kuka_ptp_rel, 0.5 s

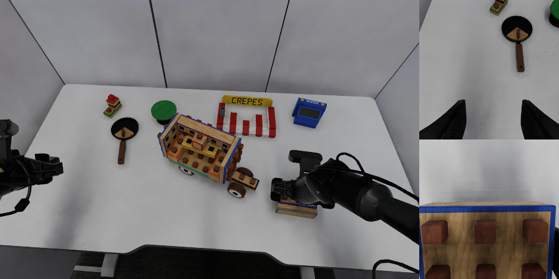R joints 24 90 -44 -14 37 40, 281 -213 76, 26 -4 -97, -10 -100 1, 95. L joints 9 48 -45 0 50 1, 237 347 251, 63 11 -77, 17 -99 -1, 46. Camera 20 -8 695, 56 4 -83, 7 -100 0

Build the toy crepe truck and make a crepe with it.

R: PTP_REL {A1 1.53, A2 1.63, A3 -6.04, A4 6.71, A5 2.52, A6 -22.92}
R: GRIP(54.6)
L: GRIP(47.6)
